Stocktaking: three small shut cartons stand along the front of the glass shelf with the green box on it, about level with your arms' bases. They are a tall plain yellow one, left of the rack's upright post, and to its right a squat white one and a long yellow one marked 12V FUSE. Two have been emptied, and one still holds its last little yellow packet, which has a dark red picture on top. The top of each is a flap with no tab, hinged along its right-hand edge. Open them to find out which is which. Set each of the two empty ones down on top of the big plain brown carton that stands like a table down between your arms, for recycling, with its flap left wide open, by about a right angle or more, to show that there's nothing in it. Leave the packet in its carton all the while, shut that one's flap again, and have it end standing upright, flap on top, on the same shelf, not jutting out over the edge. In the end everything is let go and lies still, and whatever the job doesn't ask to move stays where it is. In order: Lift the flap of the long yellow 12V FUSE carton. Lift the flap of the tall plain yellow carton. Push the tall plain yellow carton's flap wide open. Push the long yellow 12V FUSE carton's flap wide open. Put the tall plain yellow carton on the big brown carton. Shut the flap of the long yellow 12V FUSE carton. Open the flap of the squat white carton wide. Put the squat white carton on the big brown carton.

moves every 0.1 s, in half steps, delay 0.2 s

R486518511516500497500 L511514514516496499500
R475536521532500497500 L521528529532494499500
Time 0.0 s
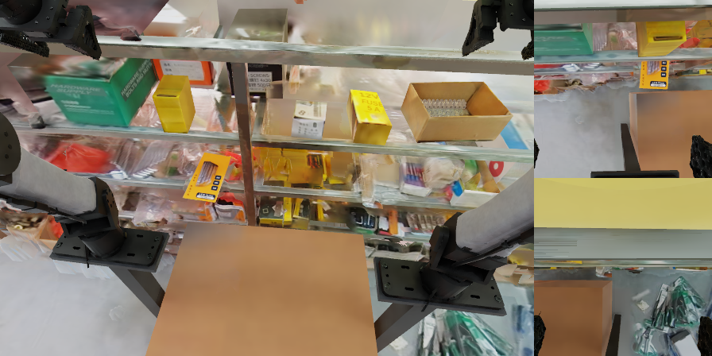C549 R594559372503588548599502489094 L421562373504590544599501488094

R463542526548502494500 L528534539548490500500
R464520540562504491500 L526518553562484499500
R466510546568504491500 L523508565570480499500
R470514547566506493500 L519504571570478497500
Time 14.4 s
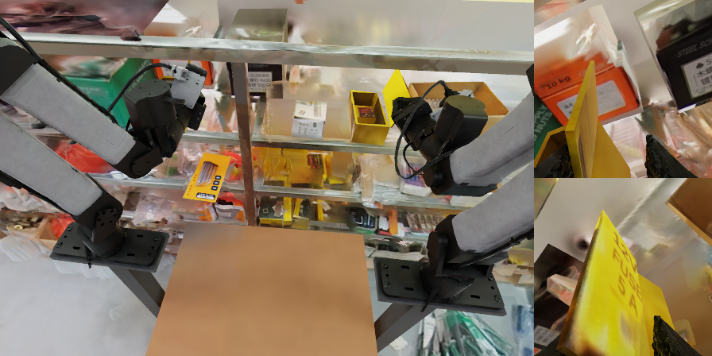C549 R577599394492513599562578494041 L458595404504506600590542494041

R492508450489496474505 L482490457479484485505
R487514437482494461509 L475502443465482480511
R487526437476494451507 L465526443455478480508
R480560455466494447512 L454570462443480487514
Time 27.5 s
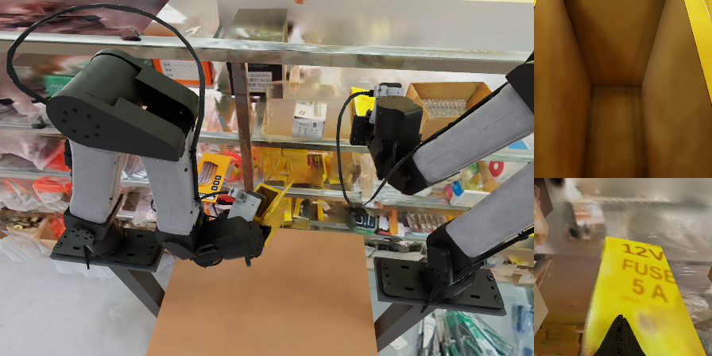C549 R558604394506522597600501493000 L499653345544562565586492450061

R502512498 L514590489511508512500
R504514496502504498500 L504594494509506512500
R506512494 L490598500509504514500
R506514492 L482598503509504516500
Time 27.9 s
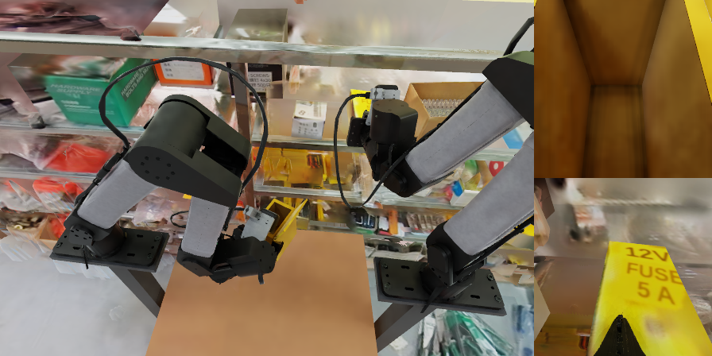C549 R557605394507520598600501493000 L506665342547561564584492446061

R506514490 L478602505509504518500
R506514490 L474578505509504518500
R506514490 L470566505509502520500
R508514490 L468558505509502520500
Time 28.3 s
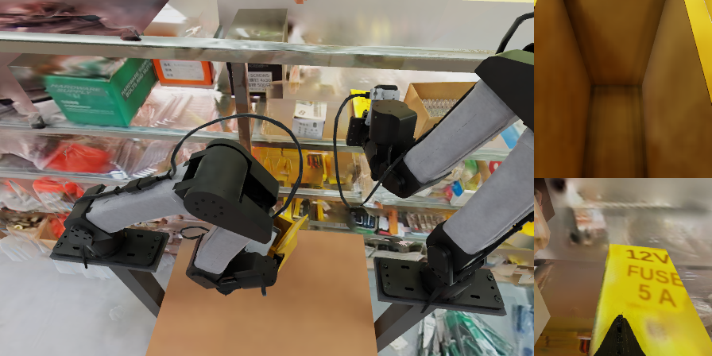C549 R557605395507519598600501493000 L507678341547560564583493445061

R508508490492502494500 L466560506509502520500
R508500490488502493500 L458560508509502524500
R508488490490502494500 L456548508509502524500
R508474494494504496500 L460536508509502522500
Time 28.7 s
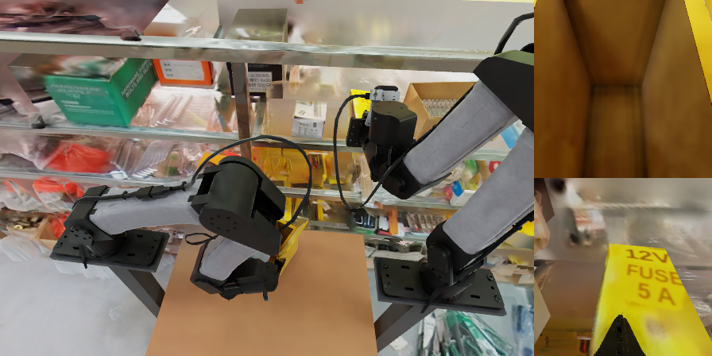C549 R557605394507519598600501493000 L507684341548560564583493445061

R503486488494502496500 L462530508509502520500
R501498480492502496500 L462530508509502522500
R496502454482494499514 L460530508509502522500
R495504428474486501507 L460532508509502522500
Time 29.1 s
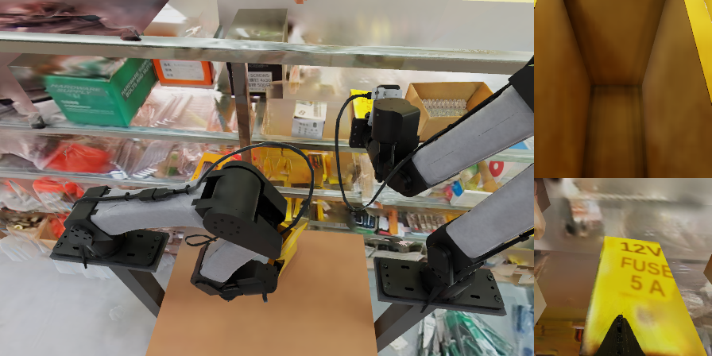C549 R558605392508523597600498492000 L507685341547560564583493445061

R499504432474488503500 L462528508509502522500
R521524439466482502526 L470518505507502518500
R545548442456478498530 L482508505507500512500
R542542454464482498516 L486504505504500508500
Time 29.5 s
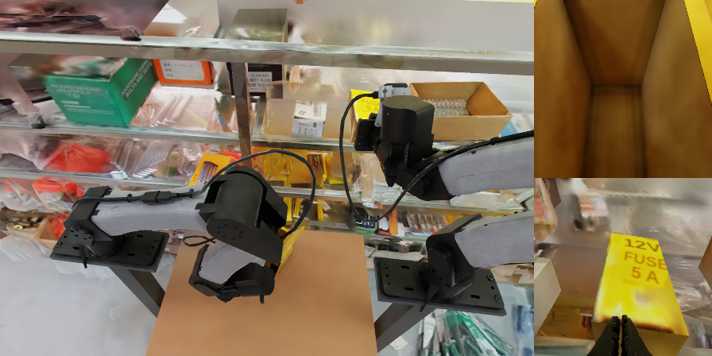C549 R558601384503528596600498497012 L504688342545562564583498444061

R538538452466478500530 L486504505504498508500
R530542451464472500530 L488504505502498506500
R534530454470478501515 L490504504
R525506467480482503531 L488504505
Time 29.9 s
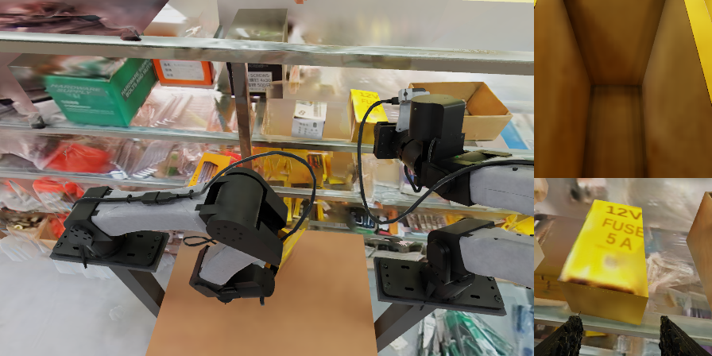C549 R567605378501542591600497501056 L504688341544562565582501443061

R509496478486482505530 L490502504
R512480489494486506515 L492502504
R514462497502490506500 L492502502
R506454504508490506500 L494502500
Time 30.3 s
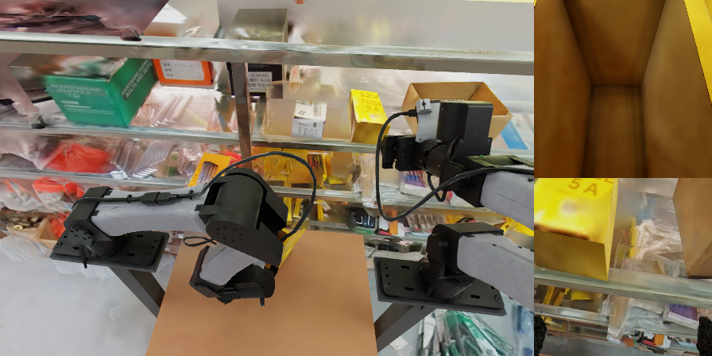C549 R576611372500554584600497503093 L504688342544561566582501443061

R504454504508492506500 L494502500
R502456506510492506500 L494502502
R504454506510494504500 L494502502
R506452508510494504500 L494502500
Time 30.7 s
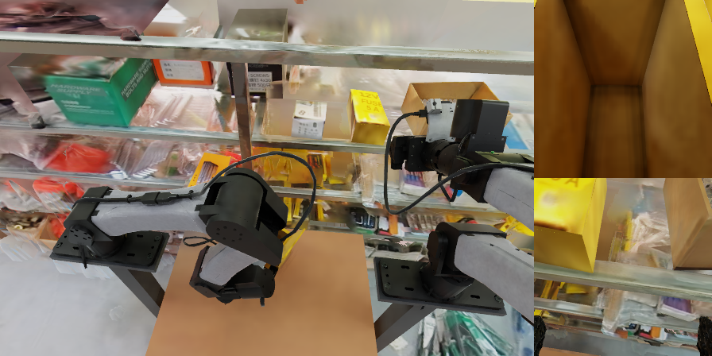C549 R579611371499556583600498502094 L504688342544561566583501444061

R506450508510494504500 L496502500
R502452508512494503500 L496502500
R494458508510494504500 L496502500
R490460508510494504500 L496502500
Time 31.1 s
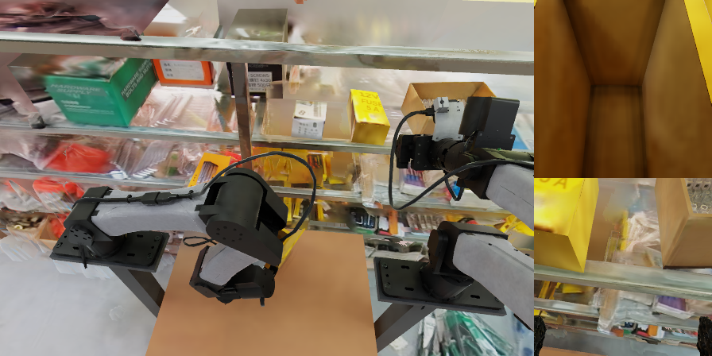C549 R582610371499556583600499502094 L504688342544561566583501444061

R492460508510494504500 L496502500
R492458508512494503500
R492458508512494503500
R494464508510496502500
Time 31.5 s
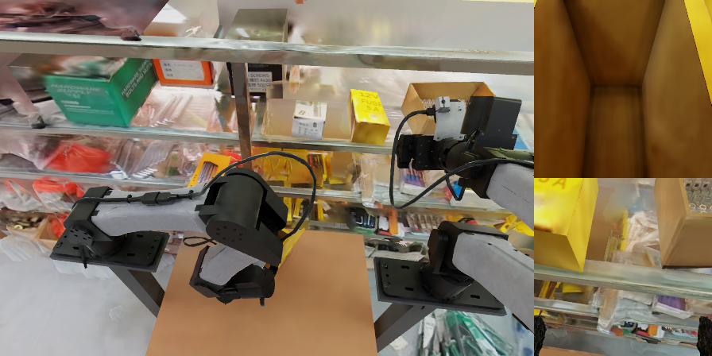C549 R582609371499556583600499502094 L504688342544561566583501444061

R498478506506498502500
R498494502
R500500498
hold
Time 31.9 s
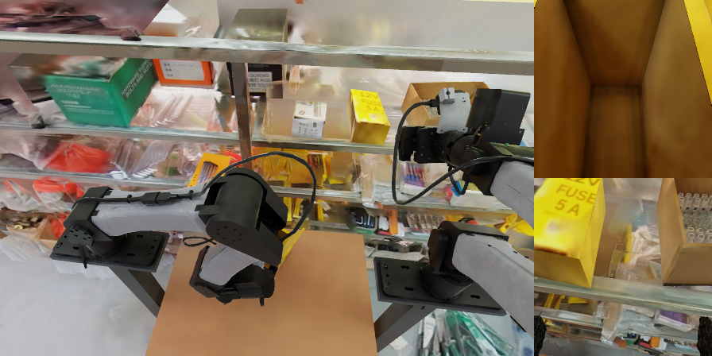C549 R581604372496552585600500504094 L503688342544561566583501444061

hold
hold
hold
L500502500500502500533
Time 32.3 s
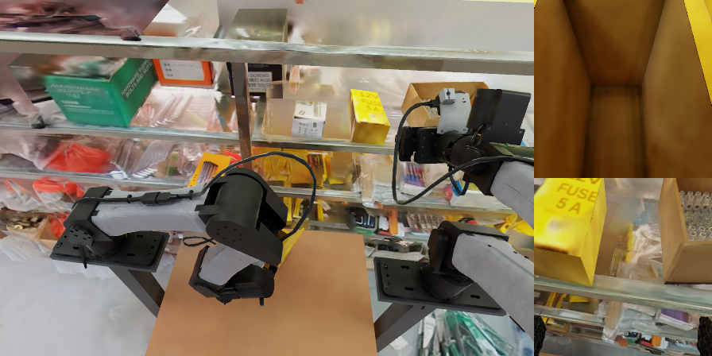C549 R581605372496552585600501504094 L503688342543561566583501444061

L500502498500502500533
L506500498500500498520
L518496497498500494500
L522494495498500492500
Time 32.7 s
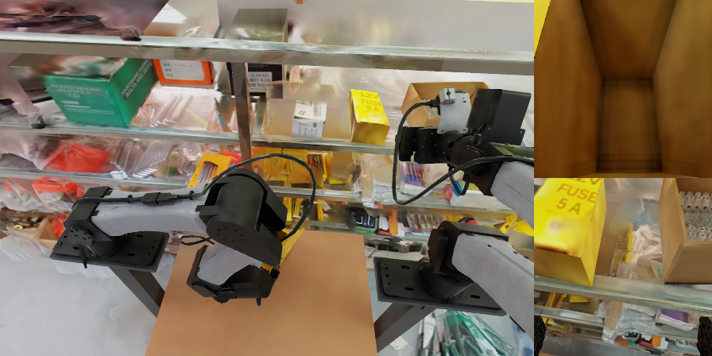C549 R581605372496552585600501504094 L500689342541563566582506443093

L522494495498500490500
L512490489498498492500
L499486482498496492500
L489486472498494492500
L482484465500494492500
L476482463500494494500
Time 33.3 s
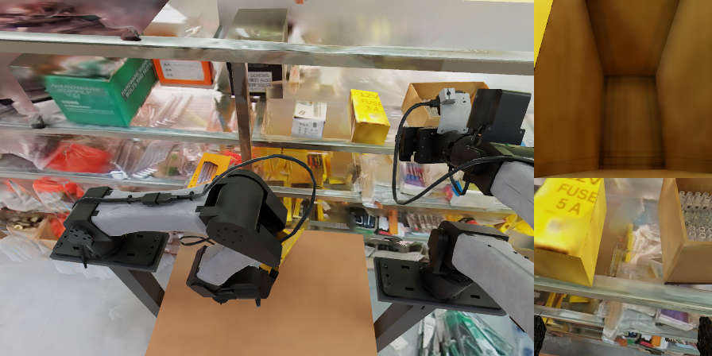C549 R581605372496552585600501504094 L500690342541563566583505444093

L470478465500492494500
L467476467502492496500
L460476466502492498500
L459438468504494502500
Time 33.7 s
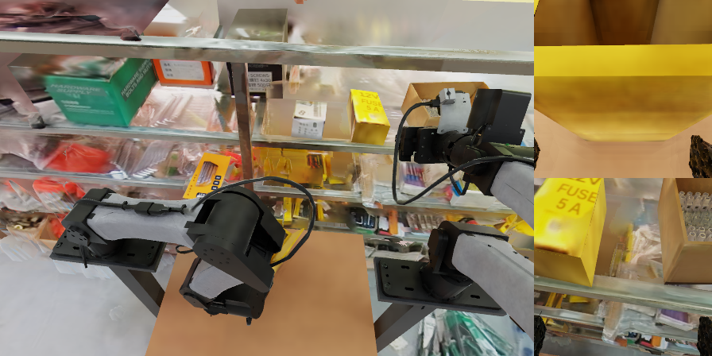C549 R581605372496552585600501504094 L496690335542563566582505443093

L457398468506494504500
L469360483506496504500
L478350495508496504500
L475354513510496508500
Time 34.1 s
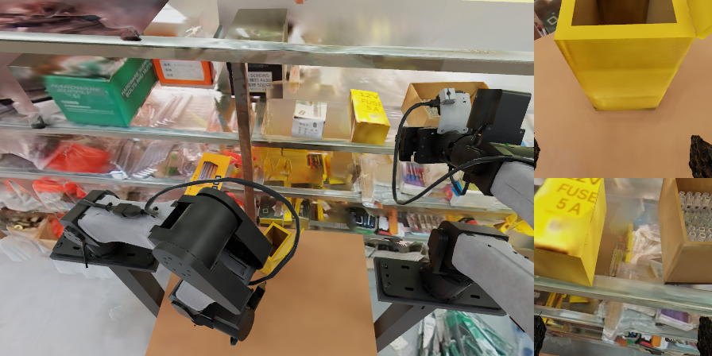C549 R581605372496552585600501504094 L492681328542564565582505442093

L471358517513498511500
L489360521512500505500
L509360520510500500500
L529394531512498497500
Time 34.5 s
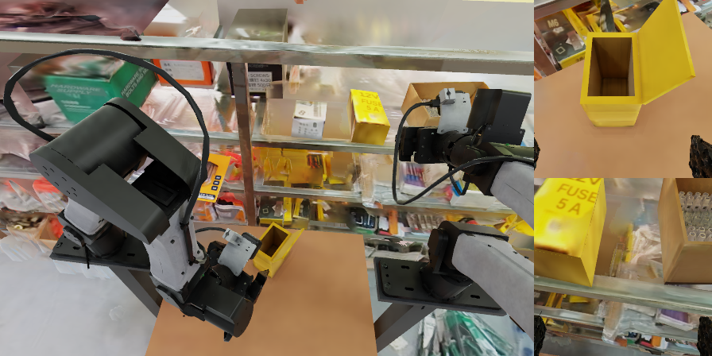C549 R581605372496552585600501504094 L494656326544563564582502443093

L544428542516496497500
L560450543516496495500
L555460530512498493500
L563454529513500487500
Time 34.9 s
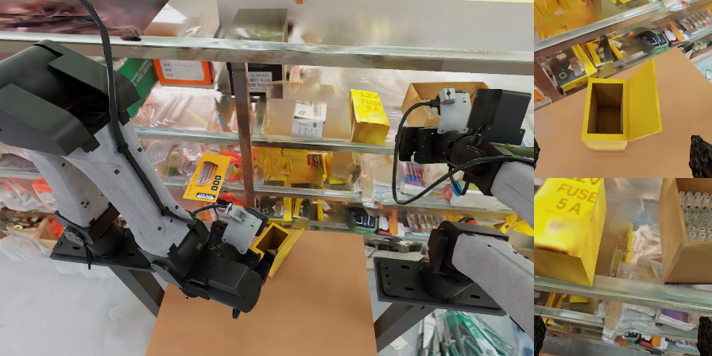C549 R581605372496552585600501504094 L499641330545560567583500445093

L572446535515498483500
L578440545517496479500
L570446535513498481500
L572434553517494481500
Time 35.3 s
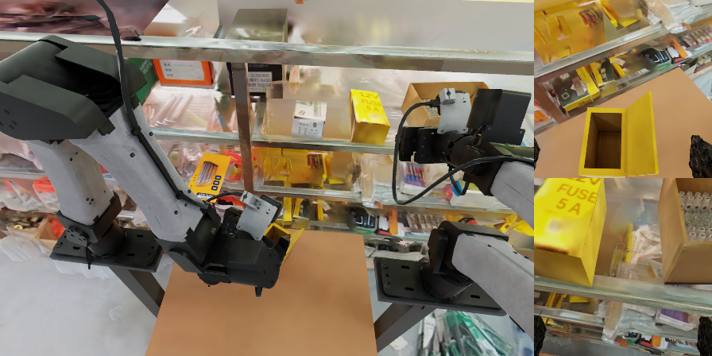C549 R581605372496552585600501504094 L506637336544555571584502446093

L579422573523490479500
L580406597527484477500
L573398605529484477500
L559394607531482479500
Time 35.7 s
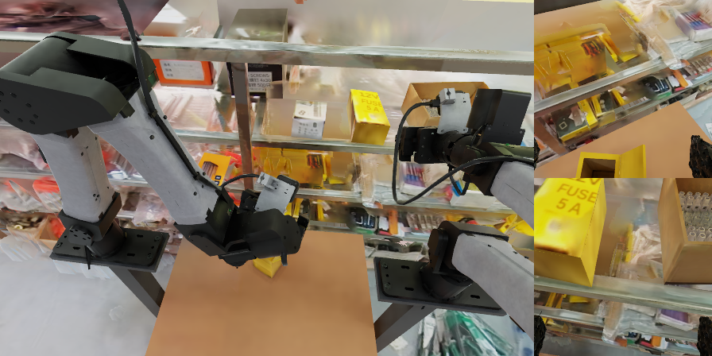C549 R581605372496552585600501504094 L515630346543546577587501450093

L549392612531480481500
L539394612531480483500
L533396615529482483500
L528420593521486485500
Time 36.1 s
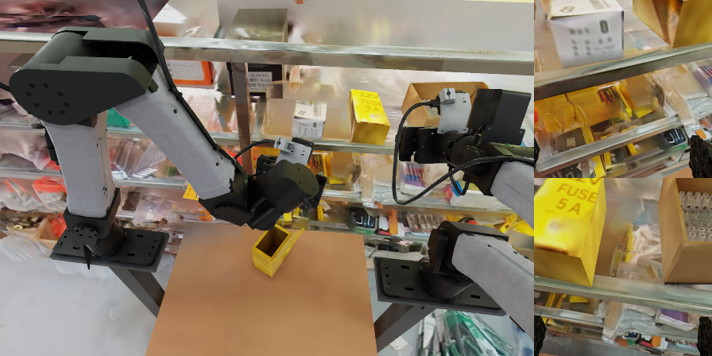C549 R581605372496552585600501504094 L521617365536533587592503461093

L529442569515492485500
L528460545509498488500
L527470533505502488500
L527472529503502486500
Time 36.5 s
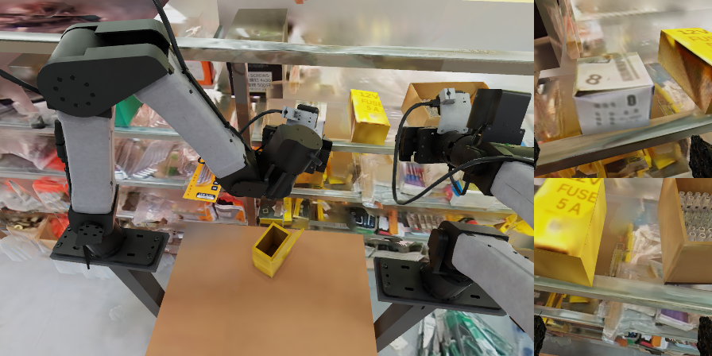C549 R581605372496552585600501504094 L523609380528523593595505470093

L529472525501504484500
L531476521501506484500
L531476519501506484500
L531478517501506486500
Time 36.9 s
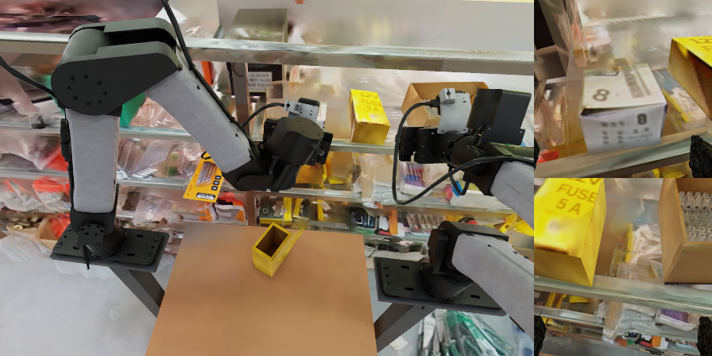C549 R581605372496552585600501504094 L523608385525522594596506473093

L533476517501508484500
L531476513501508484500
L528478507501508484500
L528478503501508486500
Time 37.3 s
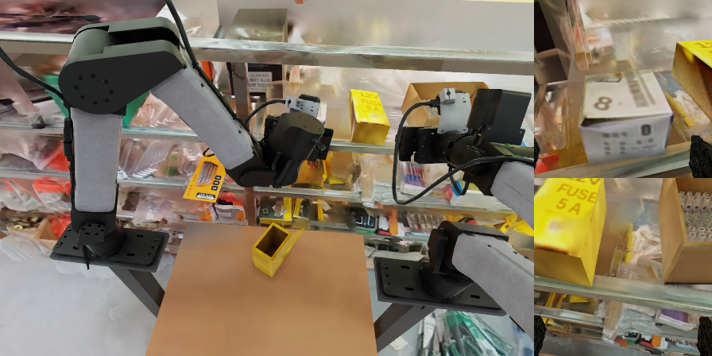C549 R581605372496552585600501504094 L523608388524522595597505475093

L530478501501508486500
L528476501501508486500
L528478501501508486500
L524480499501508486500
L516488499500506490500
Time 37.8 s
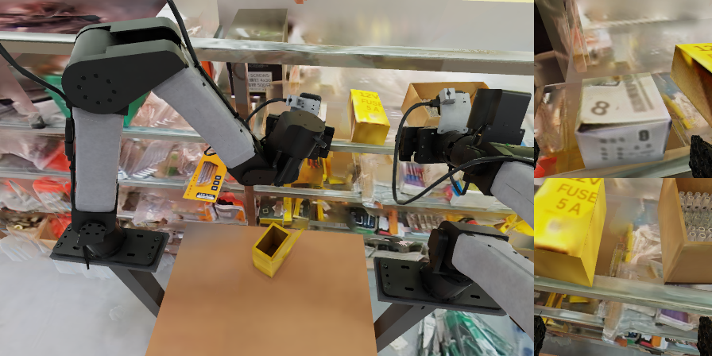C549 R581605372496552585600501504094 L525608389525521595596504474093

L508494500500504494500
L504498500
hold
hold
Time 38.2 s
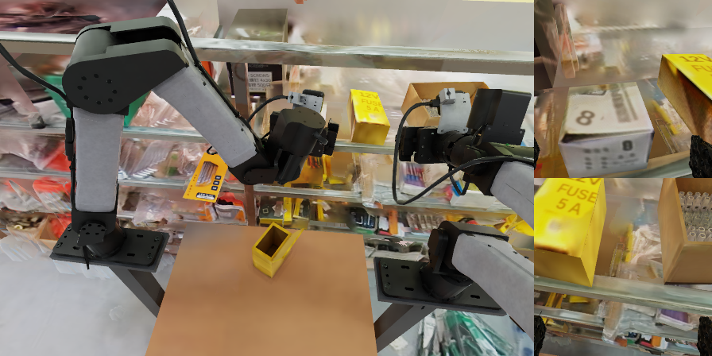C549 R581605372496552585600501504094 L527606388529520594596499471093

hold
hold
L500502508502496498500
L505504516504492494500
L507504524502492494500
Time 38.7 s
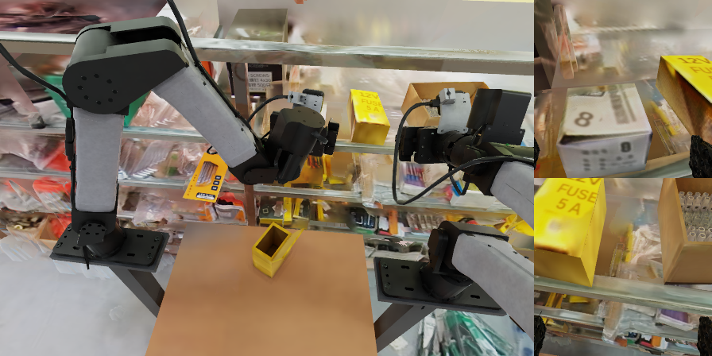C549 R581605372496552585600501504094 L527605388529519594596499471093

L505502528502496498500
L501496530
L503496532
L507500530
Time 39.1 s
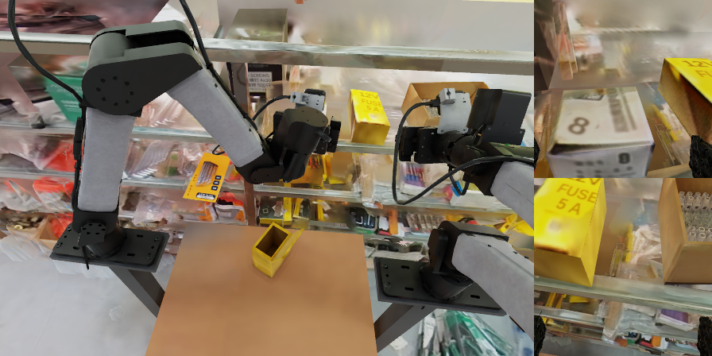C549 R581605372496552585600501504094 L529607392527518595596497473093

L509500528
L507500526
L505500524
L503500518
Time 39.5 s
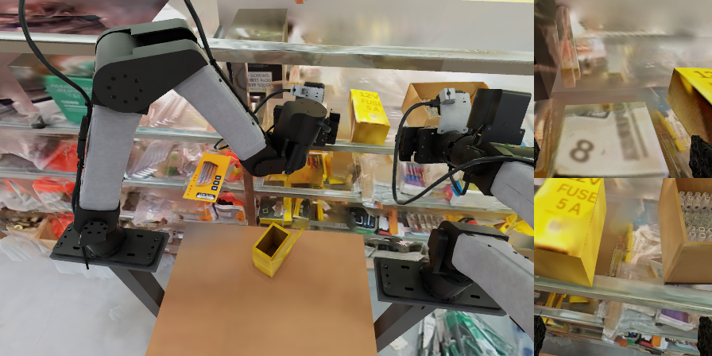C549 R581604372496552585600501504094 L529606398526518595597497474093

L502506510
L502512502498502504500
L504518498
L502518498498500504500
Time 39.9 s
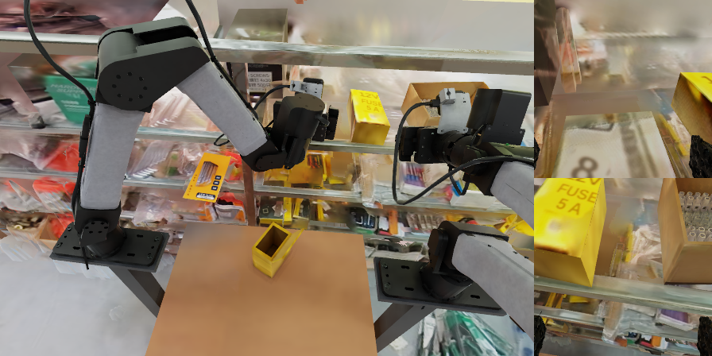C549 R581604372496552585600501504094 L529607401526518595597497474093

L502516498
L500512498
L500508498500500502500
L502504498
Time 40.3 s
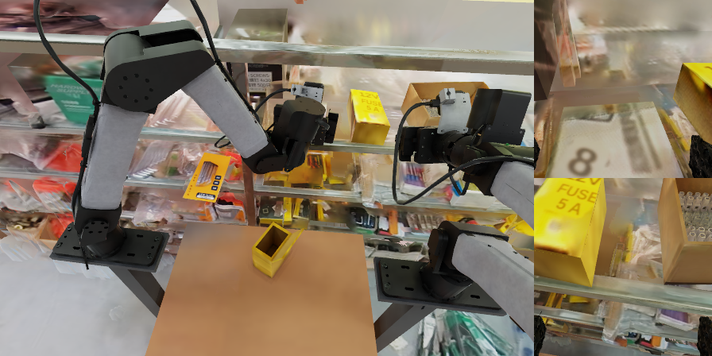C549 R581604372496552585600501504094 L529609401526519595597498474093

hold
hold
hold
L500500498500500502495
